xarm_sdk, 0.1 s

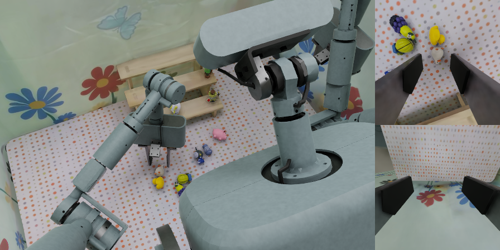R 400 -407 250, -3 -2 -100, 100 5 -4, 88. L 416 95 61, -20 9 -98, 47 88 -2, 48. Camera -35 187 1004, 48 -20 -85, -37 -93 0
right.set_servo_cartesian([400.0, -407.1, 250.3, -178.0, 0.9, 93.1])
right.set_gripper_position(845)
left.set_servo_cartesian([415.7, 95.1, 61.1, -178.8, -12.7, 151.4])
left.set_gripper_position(467)

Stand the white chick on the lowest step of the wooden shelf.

right.set_servo_cartesian([400.0, -407.1, 250.3, -178.0, 0.8, 93.2])
left.set_gripper_position(453)
